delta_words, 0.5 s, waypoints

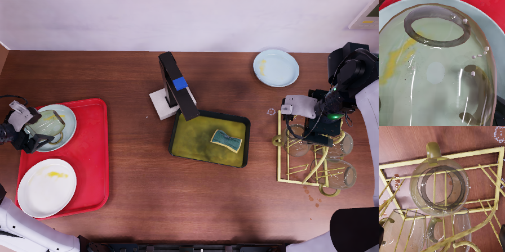R 330 518 201, 12 99 0, 30 -4 95, 95. L -514 657 239, 34 85 40, 74 2 -68, 95. Camera 707, 0 93 36, 100 0 0

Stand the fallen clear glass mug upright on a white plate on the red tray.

R away 1 tipaway 0 open 1 L right 1 up 4 near 2 cw 1 open 1
